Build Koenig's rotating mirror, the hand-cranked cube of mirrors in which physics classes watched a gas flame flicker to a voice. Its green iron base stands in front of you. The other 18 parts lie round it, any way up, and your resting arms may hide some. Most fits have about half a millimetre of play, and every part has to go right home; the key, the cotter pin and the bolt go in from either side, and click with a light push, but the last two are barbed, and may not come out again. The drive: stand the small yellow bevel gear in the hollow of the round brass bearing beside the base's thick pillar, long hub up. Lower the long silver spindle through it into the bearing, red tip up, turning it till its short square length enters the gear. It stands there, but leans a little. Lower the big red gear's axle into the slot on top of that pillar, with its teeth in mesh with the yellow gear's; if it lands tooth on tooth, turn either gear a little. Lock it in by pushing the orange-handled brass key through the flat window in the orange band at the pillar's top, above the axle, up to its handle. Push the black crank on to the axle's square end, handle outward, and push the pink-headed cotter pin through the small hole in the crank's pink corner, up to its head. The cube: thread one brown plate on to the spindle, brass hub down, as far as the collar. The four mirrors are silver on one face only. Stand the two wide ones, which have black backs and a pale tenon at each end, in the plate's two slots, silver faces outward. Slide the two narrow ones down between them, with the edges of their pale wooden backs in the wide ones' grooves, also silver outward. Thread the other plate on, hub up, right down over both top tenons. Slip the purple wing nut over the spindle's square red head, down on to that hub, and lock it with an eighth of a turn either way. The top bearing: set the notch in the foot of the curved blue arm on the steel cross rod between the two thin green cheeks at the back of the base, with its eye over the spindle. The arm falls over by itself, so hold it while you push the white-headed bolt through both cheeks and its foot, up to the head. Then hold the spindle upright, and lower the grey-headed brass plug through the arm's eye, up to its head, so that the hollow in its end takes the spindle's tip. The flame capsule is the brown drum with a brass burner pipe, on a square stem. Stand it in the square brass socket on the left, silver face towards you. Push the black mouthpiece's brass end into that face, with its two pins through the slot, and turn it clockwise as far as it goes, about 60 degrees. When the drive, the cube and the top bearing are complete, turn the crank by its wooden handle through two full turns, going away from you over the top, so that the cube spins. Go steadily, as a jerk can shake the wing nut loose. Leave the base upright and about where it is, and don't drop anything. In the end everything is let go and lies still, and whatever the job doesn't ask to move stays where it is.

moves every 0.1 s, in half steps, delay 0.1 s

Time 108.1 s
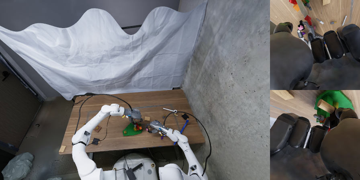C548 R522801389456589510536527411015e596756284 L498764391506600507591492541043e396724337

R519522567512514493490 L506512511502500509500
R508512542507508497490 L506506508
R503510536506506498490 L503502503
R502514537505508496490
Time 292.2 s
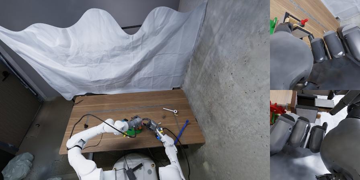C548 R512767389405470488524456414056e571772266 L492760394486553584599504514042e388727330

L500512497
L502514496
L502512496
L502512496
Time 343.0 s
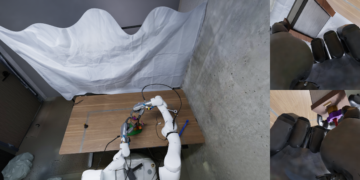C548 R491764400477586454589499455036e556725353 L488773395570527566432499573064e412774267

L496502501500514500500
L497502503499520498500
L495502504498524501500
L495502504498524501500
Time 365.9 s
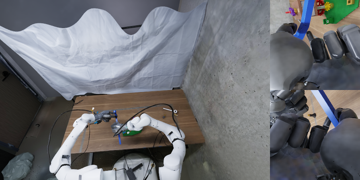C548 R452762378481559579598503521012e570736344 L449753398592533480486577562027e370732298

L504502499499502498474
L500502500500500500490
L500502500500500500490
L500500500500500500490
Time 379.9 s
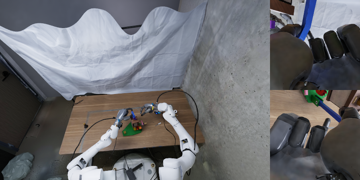C548 R508768412451574453509451413027e591741324 L486764416578548540470473591012e387755299

R564552502522482482500 L498504501
R564556500522484482500 L500504500
R547542498514490486500 L498504501
R547540498514488486500 L498504501
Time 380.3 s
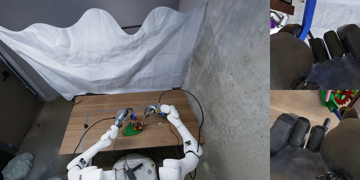C548 R519776413465585460515463408027e595739320 L486764416578548540470473591012e387755299

R552542501520484484500 L500504500
R546538499514488489500 L500504500
R544540497514488489500 L498504501
R554546500520484484500 L498504501
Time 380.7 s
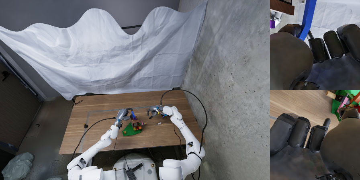C548 R528783413477592468521473406027e598738317 L486764416578548540470473591012e387755299

R544540497516488487500 L498504501
R546540496514488489500 L500504500
R553544498519484485500 L498504501
R544538497514490486500 L498504501
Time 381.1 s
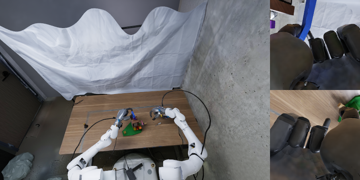C548 R537790414489597479528483406027e600737314 L486764416578548540470473591012e387755299

R543538496514490486500 L498504501
R546540496517486486500 L498504501
R545538495514488489500 L498504501
R537532495511490491500 L498504501
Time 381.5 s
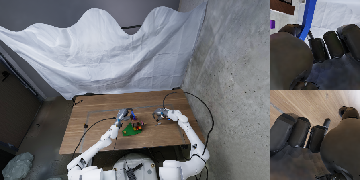C548 R545797414500600491535491407027e602735312 L486764416578548540470473591012e387755299

R530526496511490491500 L498504501
R526524497509492492500
R520520496506494495500
R517516496505496496500
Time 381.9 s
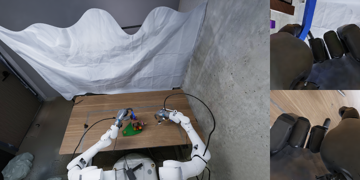C548 R551801414506600498541496409027e603735311 L486764416578548540470473591012e387755299

R515512496503496495500
R513512497503496495500
R512510498505496496500
R512512498505496496500
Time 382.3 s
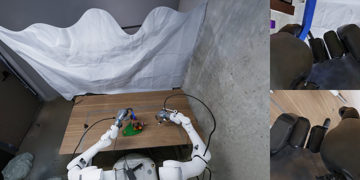C548 R553803414509600502543498410027e604734310 L486764416578548540470473591012e387755299

R513512497
R509508498
R506504498
hold
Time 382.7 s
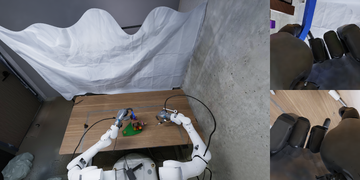C548 R555805414510599503544498410027e604734310 L486764416578548540470473591012e387755299

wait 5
R501510502
R505518503
R509536508501500502500
R513544513
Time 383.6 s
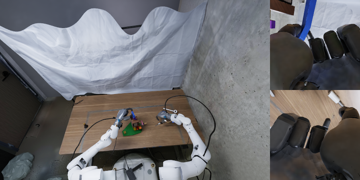C548 R557808414510599504545499411027e603735311 L486764416578548540470473591012e387755299

R514550511
R510542512501502502500
R506530511
R503526507
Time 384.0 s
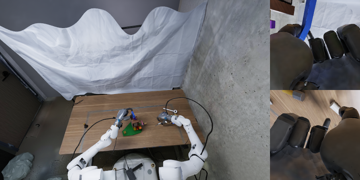C548 R559817416510599505544500410027e600738313 L486764416578548540470473591012e387755299

R503522507
R502518506
R501514504
R498512504501500502493
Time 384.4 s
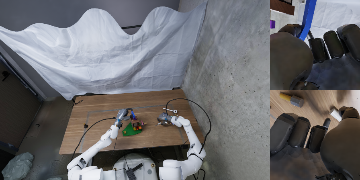C548 R561821416510599505544500410027e598740315 L486764416578548540470473591012e387755299

R498512504501500502493
R500512503
R500510503
R498508504
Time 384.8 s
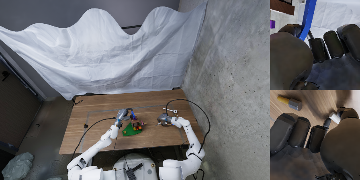C548 R561824417509599505544501410020e598741315 L486764416578548540470473591012e387755299

R497502503500500500481
R497500503500500500480
R497500503500500500492
R497500503500500500492
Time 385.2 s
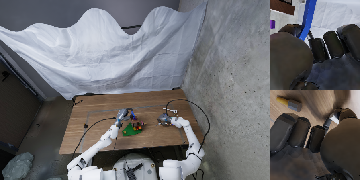C548 R561825417509599505544501410010e597741316 L486764416578548540470473591012e387755299

R498500501500500500492
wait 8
R500492500
R500484500
R494464508500502500492
R486450511497504500492
R466450525496506501492
